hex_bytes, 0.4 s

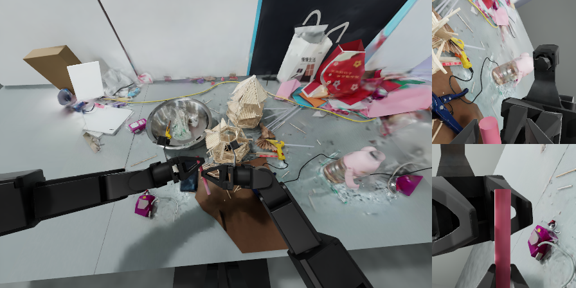R -37 416 129, -98 17 11, 20 88 44, 9. L -54 398 164, 91 16 39, 31 -87 -38, 33. Base. Camera 650, -1 87 49, 100 1 0

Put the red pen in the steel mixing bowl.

800800800800800800FB58137E17F87F580A7E5BC9800800800
